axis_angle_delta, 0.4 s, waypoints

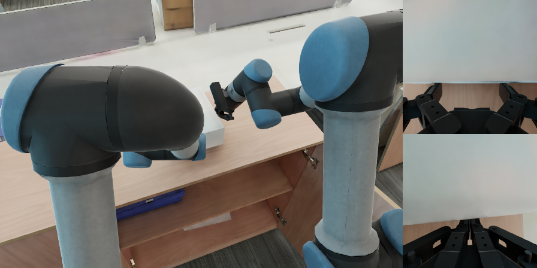R 626 -82 492, 39 26 -88, 91 -1 40, 1. L 608 99 480, 33 -40 -86, -93 0 -36, 85. Camera -65 233 1263, 61 -22 -76, -35 -94 0

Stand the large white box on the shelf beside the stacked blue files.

right position: -0.5 0.4 0.2; rotation: 0.64 -0.14 0.76 0.7; gripper: 0.0
left position: -0.4 -0.5 0.4; rotation: -0.53 -0.69 -0.50 0.7
